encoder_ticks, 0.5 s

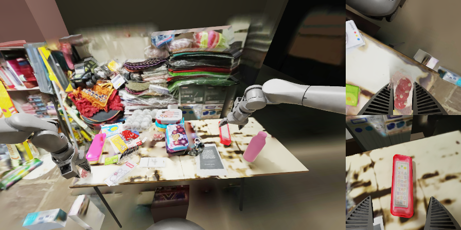R joints 36 -60 -102 -89 132 -32 -48, 659 -337 139, 44 -9 -89, -21 -98 0, 111. L joints -59 84 144 -94 39 -32 -40, 407 497 26, 10 7 -99, -54 84 0, 38. Base. Camera 54 26 684, 80 0 -60, 0 -100 1
2459,1361,887,1032,3548,1689,1498,111,1380,3000,3685,983,2490,1681,1593,38,0,0,2048

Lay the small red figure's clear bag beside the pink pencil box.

2459,1361,887,1032,3548,1689,1498,112,1377,3000,3690,983,2490,1681,1594,72,0,0,2048
